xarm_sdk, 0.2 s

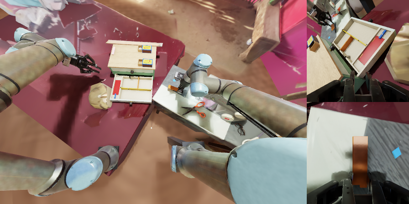R 478 -230 47, 1 8 -100, 93 -38 -2, 31. L 590 369 157, -6 -71 -71, -56 61 -56, 26. Camera 180 -2 680, 30 -3 -95, -3 -100 2
right.set_servo_cartesian([478.1, -230.0, 46.6, -178.8, -4.3, 67.7])
right.set_gripper_position(303)
left.set_servo_cartesian([589.7, 369.1, 157.0, -141.4, -25.2, -156.5])
left.set_gripper_position(255)

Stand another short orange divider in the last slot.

right.set_servo_cartesian([476.0, -163.6, 62.6, -180.7, -12.1, 88.1])
right.set_gripper_position(0)
left.set_servo_cartesian([557.6, 331.5, 157.4, -156.8, -39.7, -127.9])
left.set_gripper_position(256)
